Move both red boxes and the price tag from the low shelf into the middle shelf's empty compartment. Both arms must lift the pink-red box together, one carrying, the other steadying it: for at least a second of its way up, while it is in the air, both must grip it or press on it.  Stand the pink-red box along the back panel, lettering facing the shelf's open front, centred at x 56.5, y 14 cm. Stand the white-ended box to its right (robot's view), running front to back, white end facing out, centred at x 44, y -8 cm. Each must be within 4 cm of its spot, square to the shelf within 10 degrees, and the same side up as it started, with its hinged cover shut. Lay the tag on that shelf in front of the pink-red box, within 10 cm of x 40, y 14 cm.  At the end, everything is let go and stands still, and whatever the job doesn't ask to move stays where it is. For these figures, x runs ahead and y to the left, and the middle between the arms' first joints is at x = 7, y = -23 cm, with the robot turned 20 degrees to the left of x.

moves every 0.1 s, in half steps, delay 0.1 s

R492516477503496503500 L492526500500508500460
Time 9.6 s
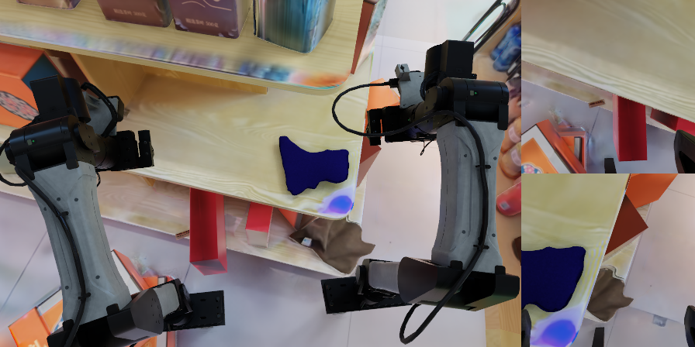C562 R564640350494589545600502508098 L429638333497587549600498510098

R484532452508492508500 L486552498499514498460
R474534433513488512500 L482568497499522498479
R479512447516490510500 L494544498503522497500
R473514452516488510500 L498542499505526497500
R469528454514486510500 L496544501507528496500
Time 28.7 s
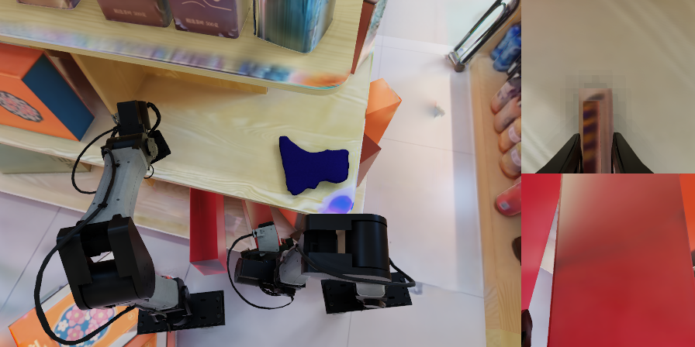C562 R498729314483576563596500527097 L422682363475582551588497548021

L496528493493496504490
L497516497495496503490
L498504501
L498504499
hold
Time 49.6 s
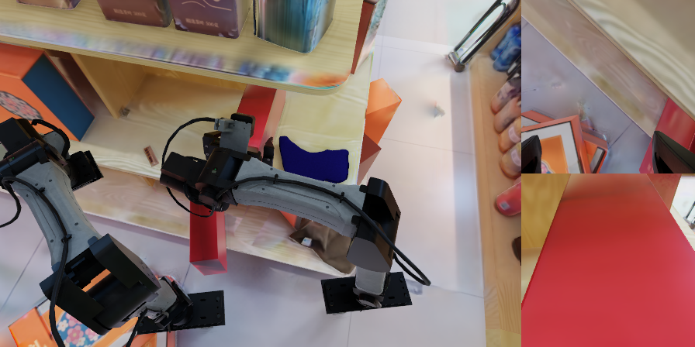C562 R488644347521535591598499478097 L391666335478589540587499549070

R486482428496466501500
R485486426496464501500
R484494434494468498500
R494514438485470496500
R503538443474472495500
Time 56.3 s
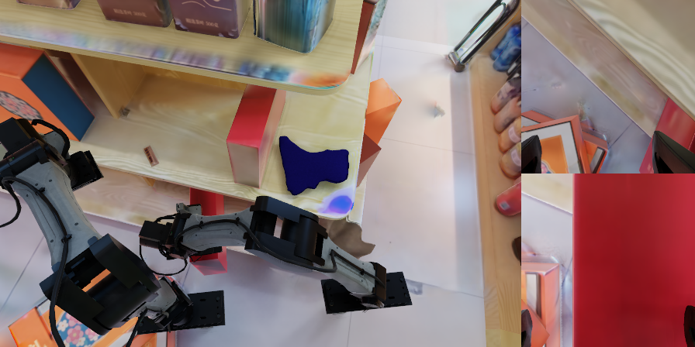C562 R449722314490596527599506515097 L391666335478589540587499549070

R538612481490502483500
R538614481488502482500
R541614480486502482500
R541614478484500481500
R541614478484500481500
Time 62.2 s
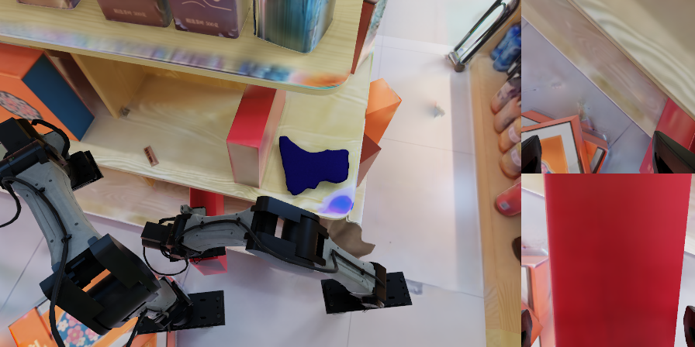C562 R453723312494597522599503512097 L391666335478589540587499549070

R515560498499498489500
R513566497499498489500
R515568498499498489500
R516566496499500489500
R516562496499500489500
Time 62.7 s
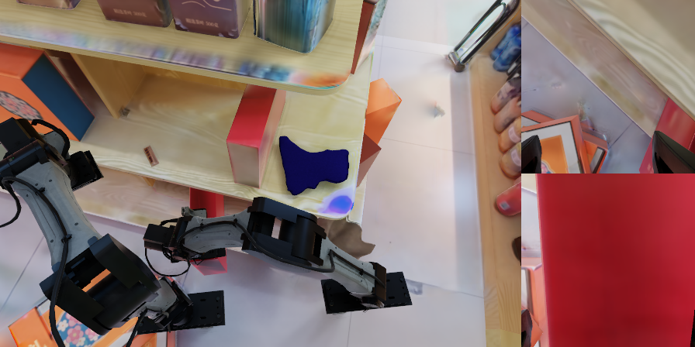C562 R452727312494597522599503512097 L391666335478589540587499549070

R516562496499498489500
R516562496499498489500
R516558496499498489500
R516552496499498489500
R516548496498498491500
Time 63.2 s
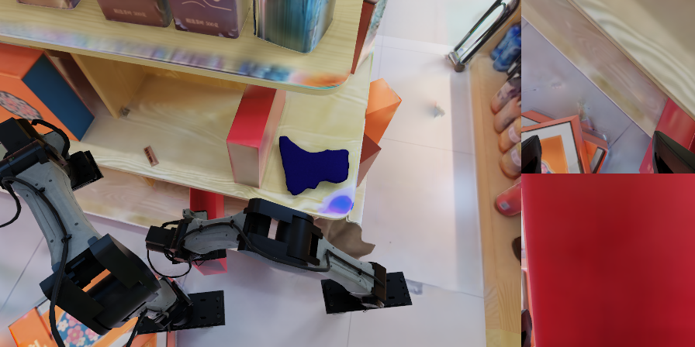C562 R452730312494597522599503512097 L391666335478589540587499549070

R516546496498498491500
R516544496499498489500
R516536496498500491500
R507520498
R502504499
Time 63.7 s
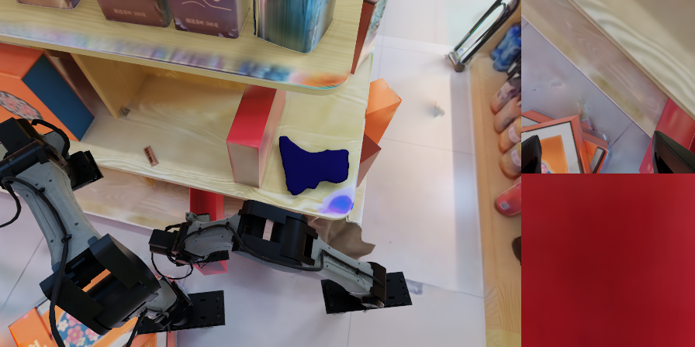C562 R455736311498598521599499512097 L391666335478589540587499549070

R498500499
hold
R498500499500500500478
R498500499500500500478
R498500499500500500490
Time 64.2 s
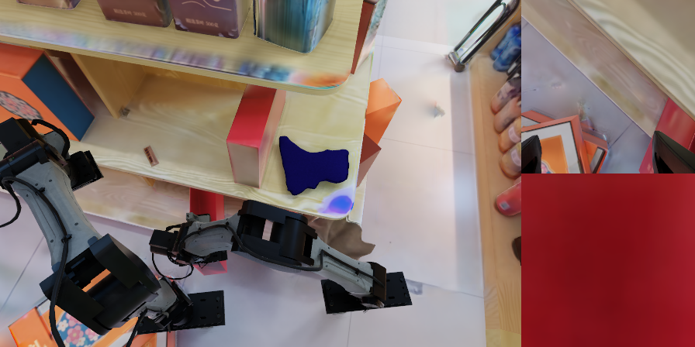C562 R455736311498598521599499512080 L391666335478589540587499549070

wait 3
R498500499500500500506
hold
R506498508506492502500
R512498516512484503500
R525496523519472505500
R535494532526462503500
R540492537531458500500
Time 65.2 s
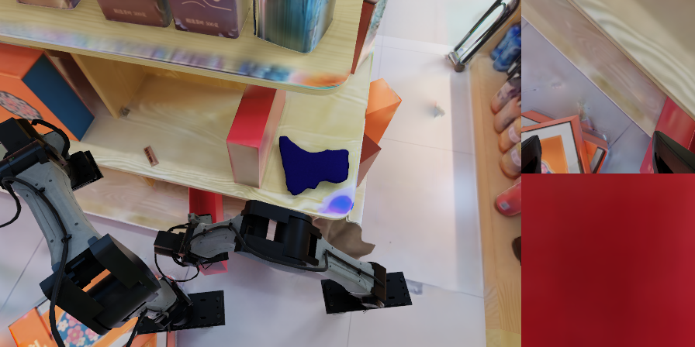C562 R456736312490596526598505520080 L391666335478589540587499549070

R543490542535458499500
R500500500500500500500
R500500500500500500500
R487496501497508503500
R494498500498506506500
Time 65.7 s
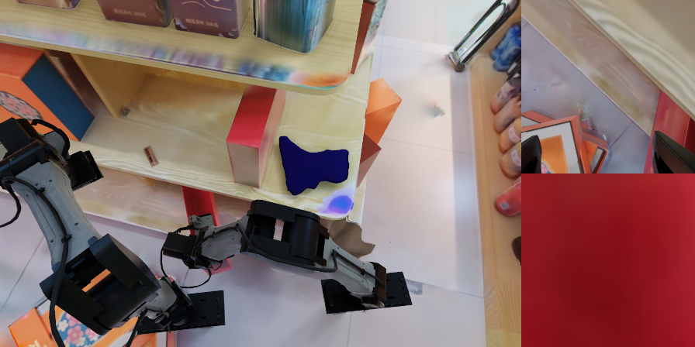C562 R457736313487595529596504529080 L391666335478589540587499549070

R496498501498506506500
R496486501502504501504
R498474501505500495500
R500470508512492501500
R506470516517484505500
R517470523527474509500
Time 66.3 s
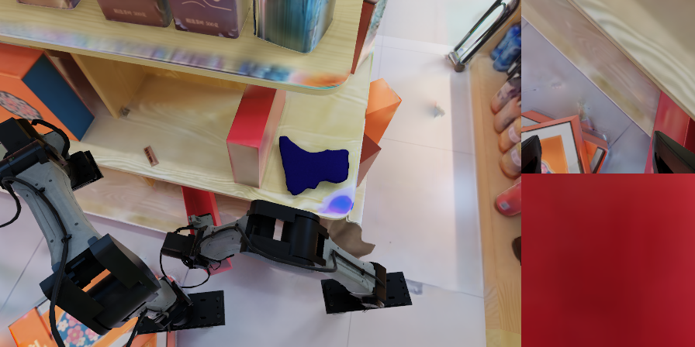C562 R458736313487595529595504530080 L391666335478589540587499549070

R520464528534464511500
R521464530538462512500
R519462530540460513500
R518460527542462515500
R518460527541464517500
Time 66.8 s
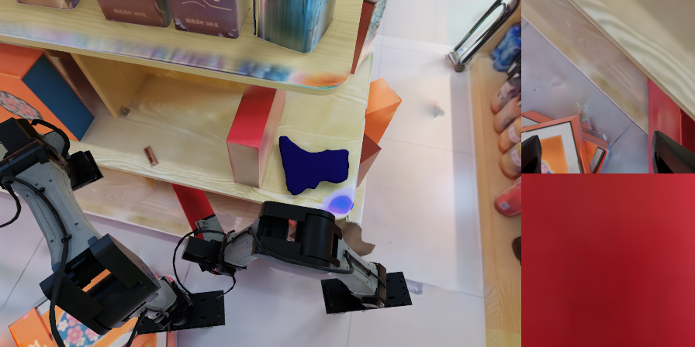C562 R461736316468585541585507551079 L391666335478589540587499549070

R514458524540468519500
R510456523540470521500
R508452523540472521500
R504452524541474523500
R494450523542478528500
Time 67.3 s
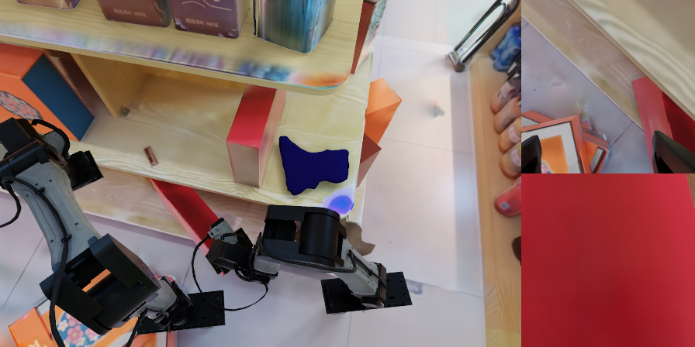C562 R465734318445568548572509569079 L391666335478589540587499549070

R489452520540478529500
R486452515537480531500
R484452512537480533500
R483456508527484524500
R485464502518490511500
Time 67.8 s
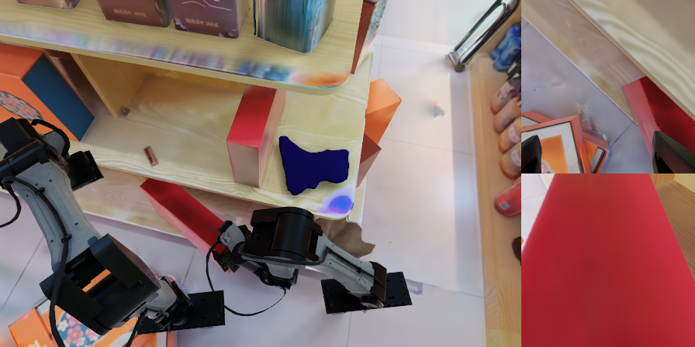C562 R464731320428546552561505579079 L391666335478589540587499549070

R482460504510494509500
R482460504507496512500
R482460504505496514500
R482458504505498514500
R482460504503498513500
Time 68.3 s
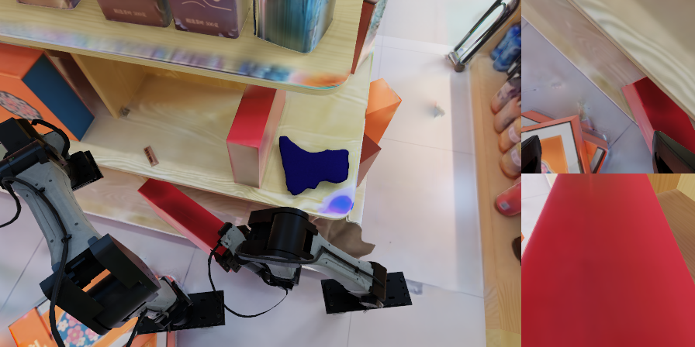C562 R464731320428546552559502581079 L391666335478589540587499549070

R484464504503500513500
R484466504503500511500
R487470503502500509500
R491476504502500507500
R493482502
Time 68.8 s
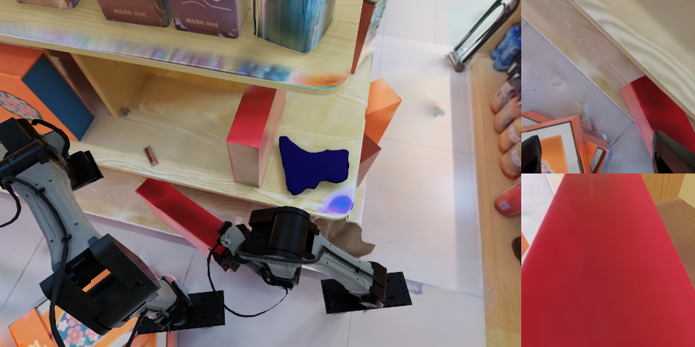C562 R463727320425542552558504581079 L391666335478589540587499549070

R498494501
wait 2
R495508505
R492516508498500499500
R489522510
R490522508
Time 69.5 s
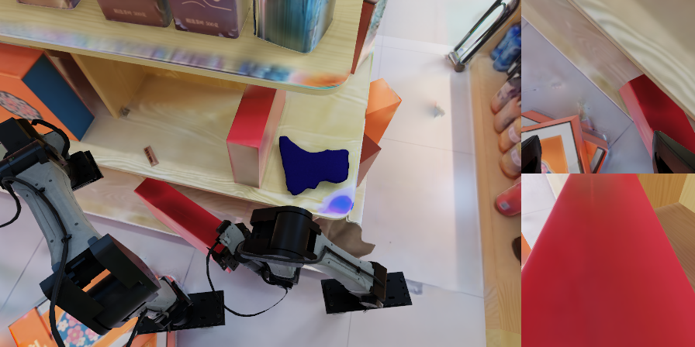C562 R462726321425541551558505581079 L391666335478589540587499549070

R492528506
R494538507499498496500
R492544506498498493500
R492548506498498493500
R497548503496498491500
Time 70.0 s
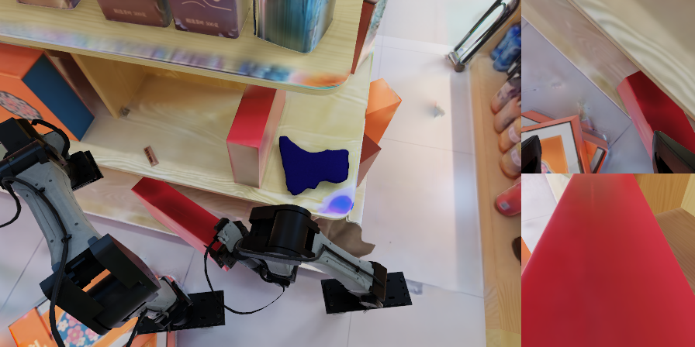C562 R459726322423538551558506582079 L391666335478589540587499549070

R502548501496498491500
R506546500496498491500
R506546500497498489500
R506546500497498489500
R507546498496500491500
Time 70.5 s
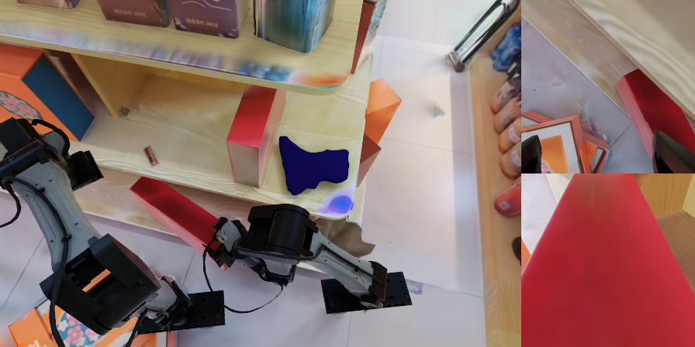C562 R458727323423538551557505582079 L391666335478589540587499549070

R511542497494500490500
R514538495495500488500
R516532496494500490500
R516530496496500491500
R513524497496500493500
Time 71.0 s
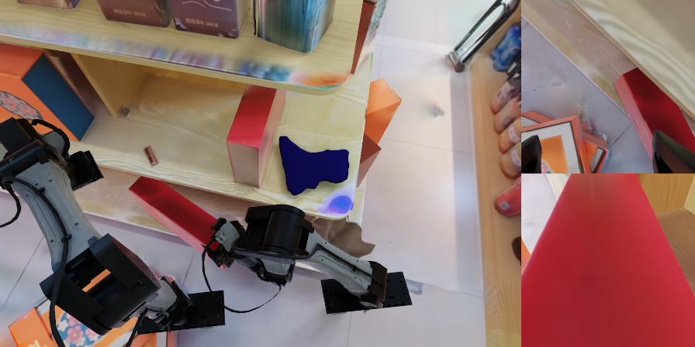C562 R458730323423539551557505582079 L391666335478589540587499549070

R511514499497502495500
R506506500
R506502502
R504502499
R504502499
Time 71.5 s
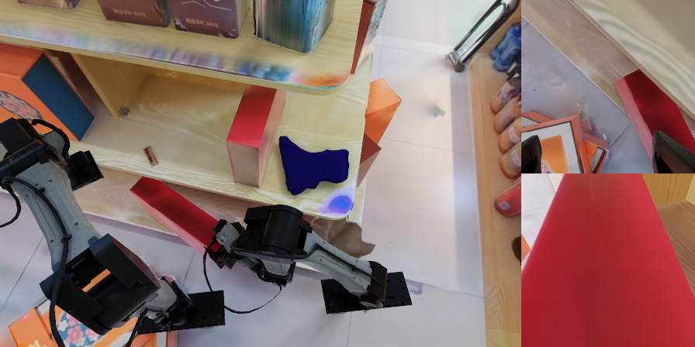C562 R459731322424541550557505582079 L391666335478589540587499549070

R504502501
hold
R504500501
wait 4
R497504503501500498517
R490508506502500499517
R483508508504500499510
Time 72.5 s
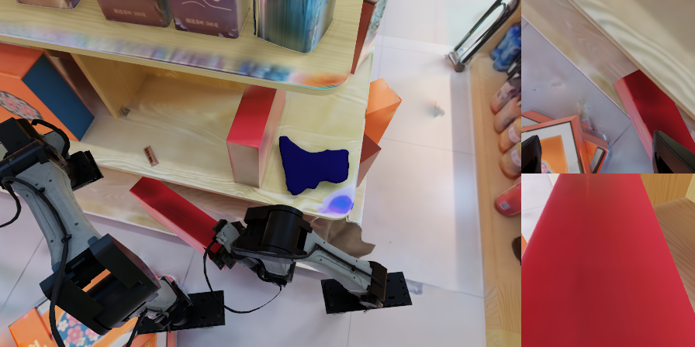C562 R459732322425543550557505582095 L391666335478589540587499549070

R483504508
R479502509506498502500
R477502510506498502500
R473504509508498502500
R475502510508498502500
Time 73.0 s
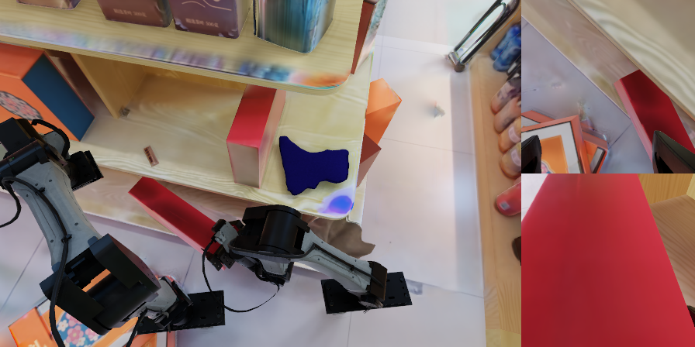C562 R458734323424542550557505582095 L391666335478589540587499549070

R479500509508498500500
R483498508506498500500
R483496508508500500500
R483496508508500500500
R485496509508500500500
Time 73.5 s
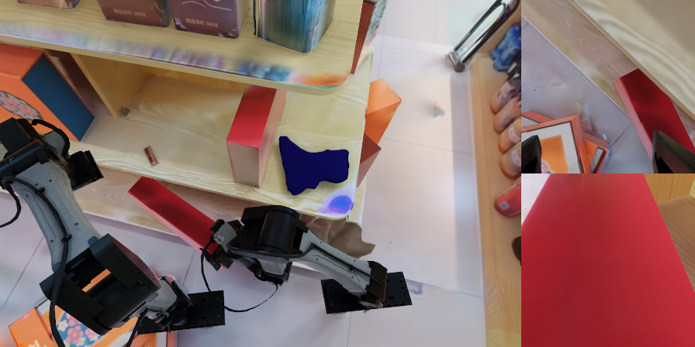C562 R456734323424542550557505582095 L391666335478589540587499549070

R490496506506500500500
R495498505
R497500503
hold
hold
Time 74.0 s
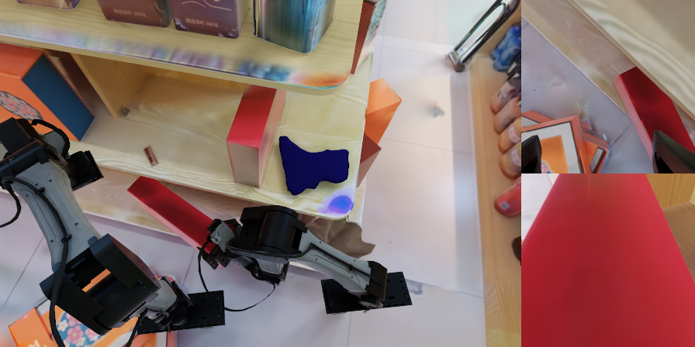C562 R455734324424540550556503583095 L391666335478589540587499549070

hold
hold
R502502501500500500460 L507500496498488499528
R502502501500500500460 L515502491497478497528
R505504503501502498460 L518504486495468497514
R505502503501502498460 L525506482495464495500
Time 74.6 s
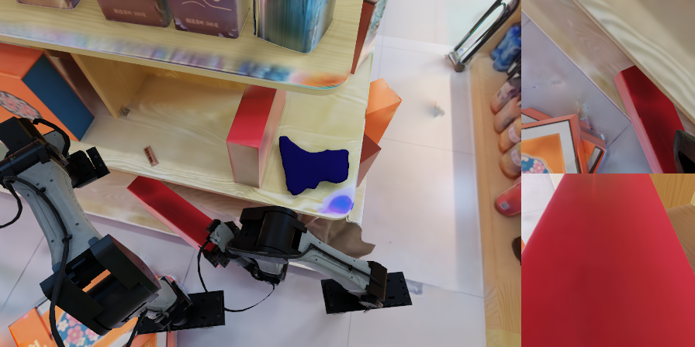C562 R454734324423540550556503583080 L392666335476589539584499555098

R499480496502494501460 L524508479495460495500
R494456490505486503490 L523510475493458494500
R487428480506478508490 L521512477493458496500
R479402470509468513490 L521512477495458497500
R471402468508470517490 L513510481494468498500
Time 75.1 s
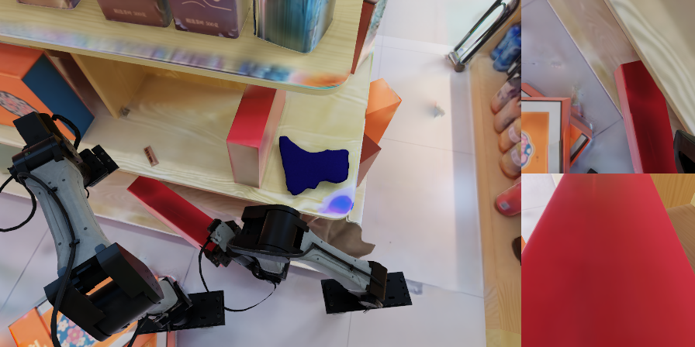C562 R456732324423542548554500584080 L397666334472591531570497571098

R456382462508464525490 L514508479494468498500
R445358457510460534490 L516508479494468498500
R445364458507464535490 L512506485496476499500
R444366462509468537490 L507504487498480501500
R445352467510470540490 L510506484496478499500
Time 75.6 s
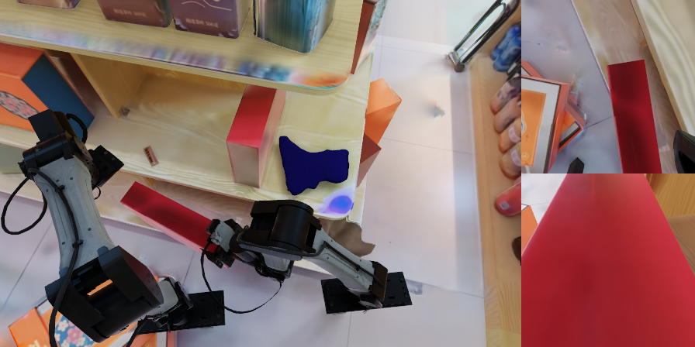C562 R455727320418542539543500590080 L400667332469592525558497581098

R451360473511476538490 L512506485496482501500
R449340474512474542490 L515506483496478499500
R452354477510478540490 L510506486496484501500
R456356478510478542490 L508506486496484501500
R457364482510482540490 L505506489496490501500
